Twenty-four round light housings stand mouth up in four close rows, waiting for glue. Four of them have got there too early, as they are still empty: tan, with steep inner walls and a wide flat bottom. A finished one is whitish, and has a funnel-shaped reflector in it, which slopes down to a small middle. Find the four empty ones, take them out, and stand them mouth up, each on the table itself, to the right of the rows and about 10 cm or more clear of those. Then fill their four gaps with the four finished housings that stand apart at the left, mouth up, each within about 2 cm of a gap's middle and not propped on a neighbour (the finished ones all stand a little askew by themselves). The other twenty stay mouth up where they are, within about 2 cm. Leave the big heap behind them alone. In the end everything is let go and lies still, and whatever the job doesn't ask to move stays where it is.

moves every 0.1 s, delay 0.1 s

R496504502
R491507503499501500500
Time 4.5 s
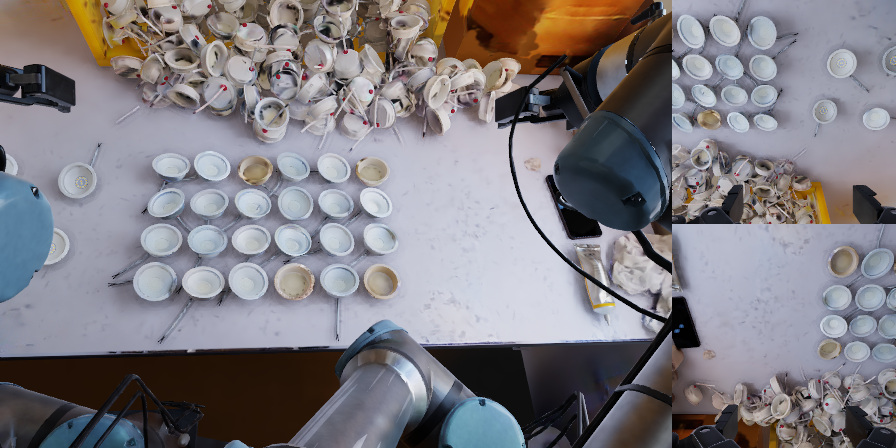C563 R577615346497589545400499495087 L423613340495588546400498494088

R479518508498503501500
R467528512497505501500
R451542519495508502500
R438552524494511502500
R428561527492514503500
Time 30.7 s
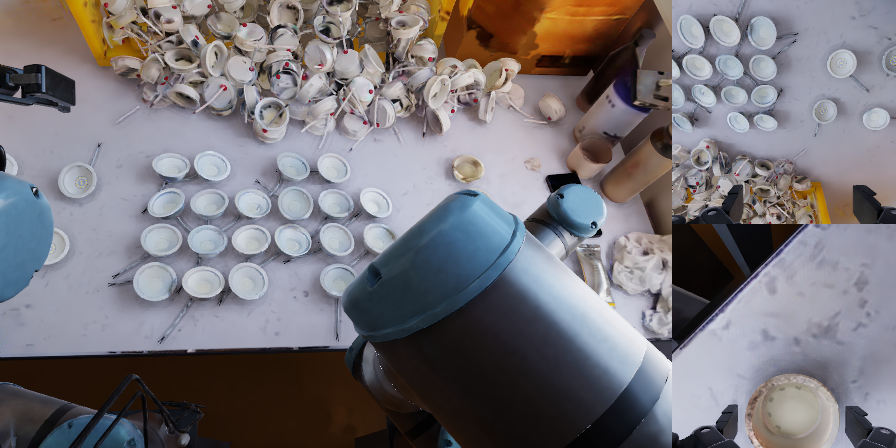C563 R597710323500600500426500568087 L423613340495588546400498494088

R478447500
R455459500
R436472500500501500500
R417485500
R405493499500502500500
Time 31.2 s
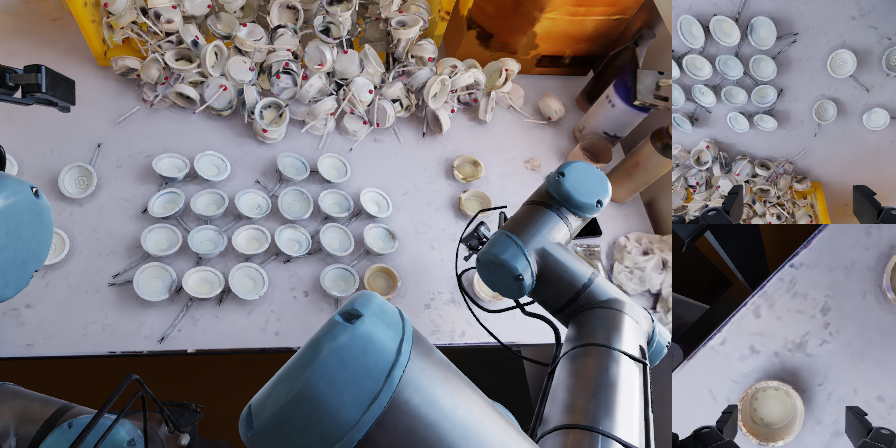C563 R588697323500600500427500568087 L423613340495588546400498494088

R398499498
R395502497500503500500
R403503497
R412503497
R431502497
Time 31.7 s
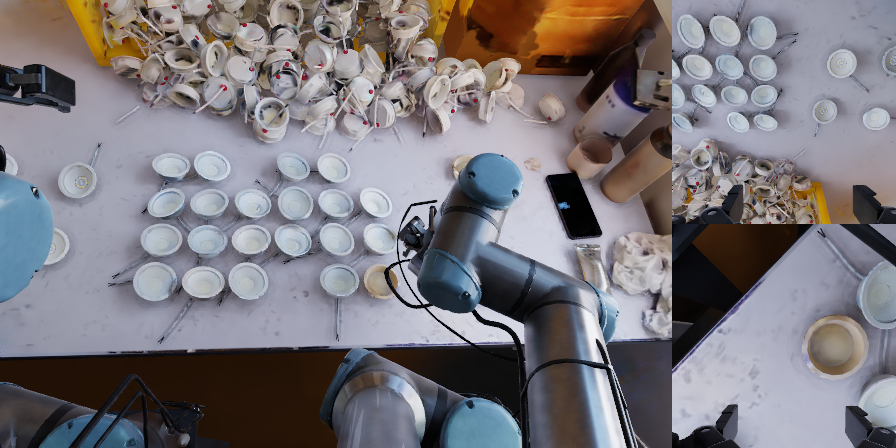C563 R558696323500600500428500570087 L423613340495588546400498494088

R448502498
R467500499
R481500500
R490499500
R495499501
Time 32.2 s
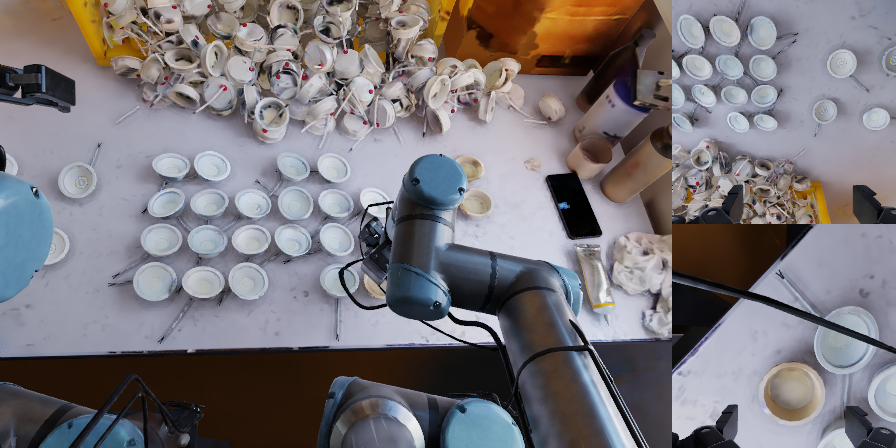C563 R544697323500600500429500570087 L423613340495588546400498494088

R498499501
hold
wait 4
R501505500
R501511500
R501526499
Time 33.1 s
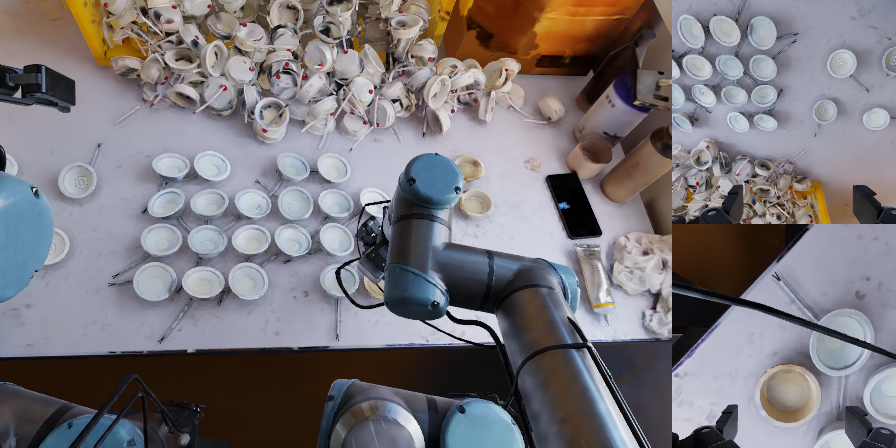C563 R543697323500600501429500570087 L423613340495588546400498494088

R501540498
R500545498
R500546498
R500538498
R500529498
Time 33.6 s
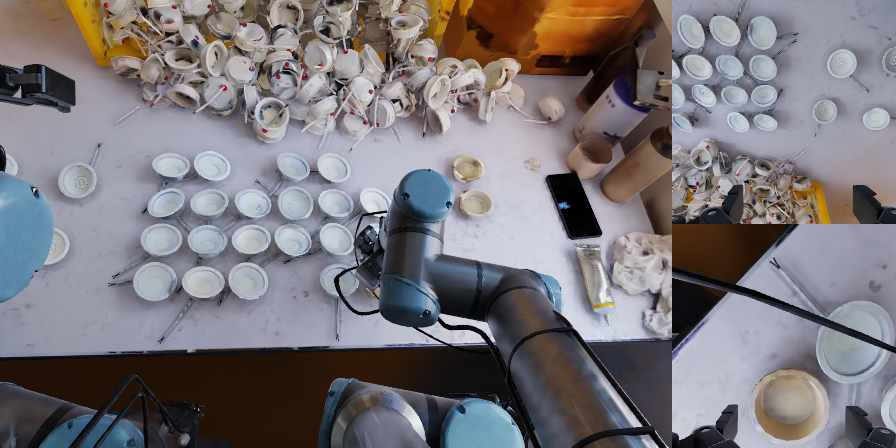C563 R543706323500600501429500570087 L423613340495588546400498494088

R500519498
R500511498
R500505498499500500460
R500501498499500500460
R500500499499500500460
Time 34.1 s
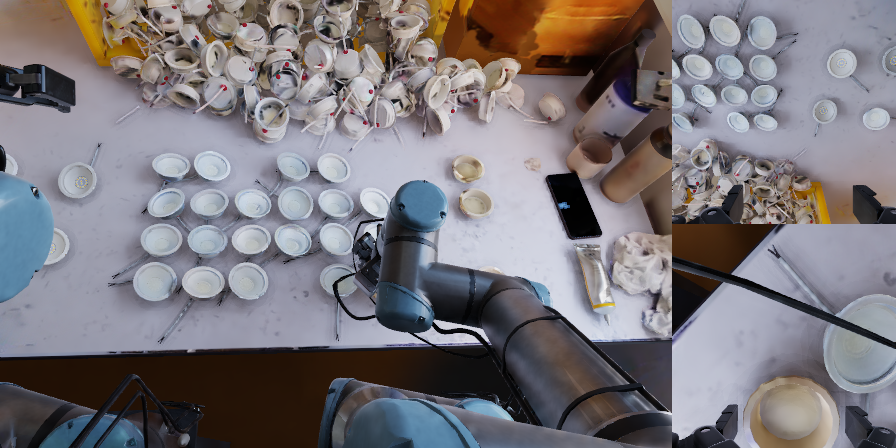C563 R543713323500600501429500570087 L423613340495588546400498494088

hold
R500499500500500500460
R500499499500500500460
R500500499500500500460
R500494499500500500460
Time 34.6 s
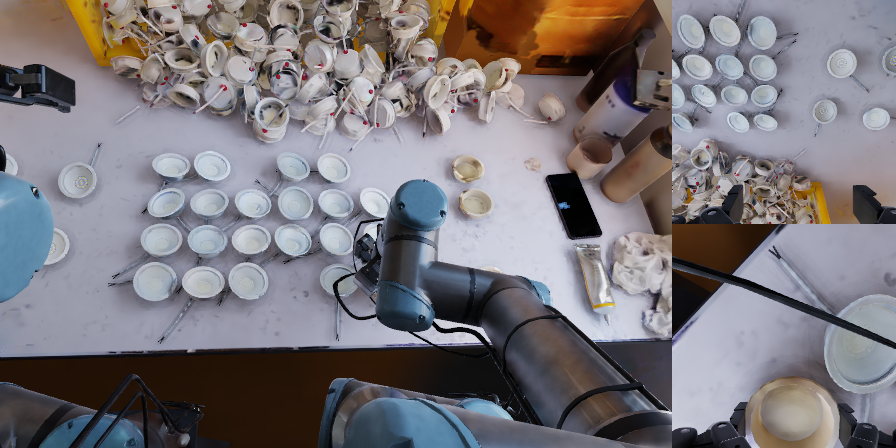C563 R543713323500600500429500570072 L423613340495588546400498494088

R500488499
R500471499
R500455500
R511447505
R523443510
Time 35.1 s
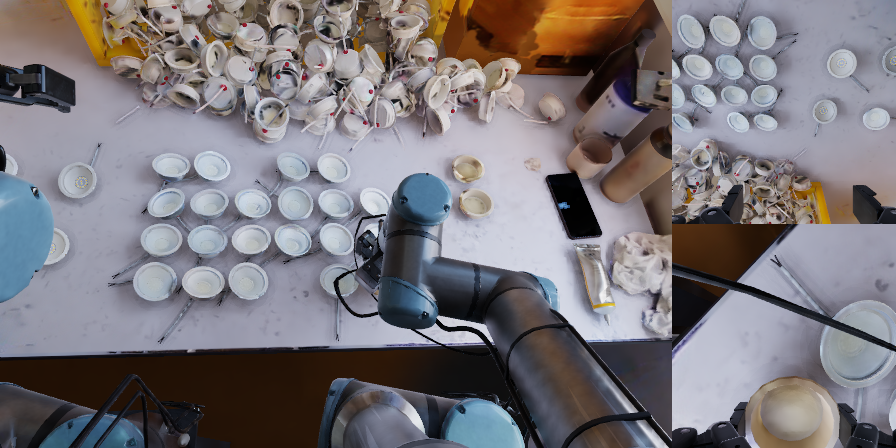C563 R543707323500600500429500570072 L423613340495588546400498494088

R547454520
R567466528
R584479535
R595489540
R602495542
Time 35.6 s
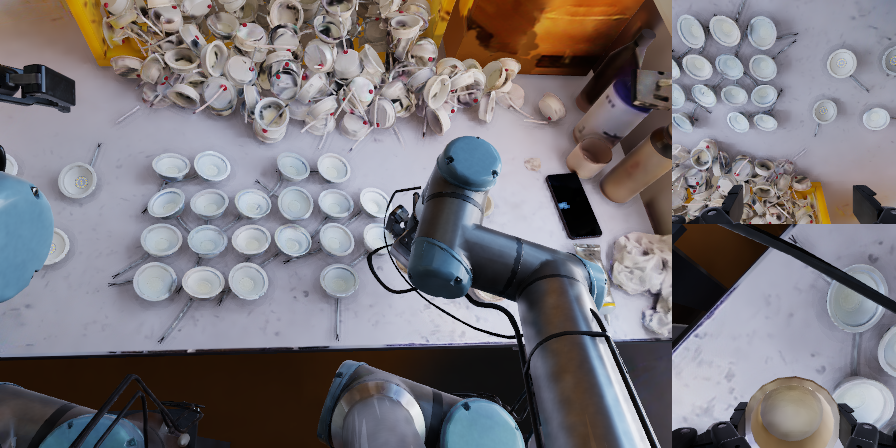C563 R557694329500600500429500570072 L423613340495588546400498494088

R605498543
R598506540
R590512536
R568531527
R549547519
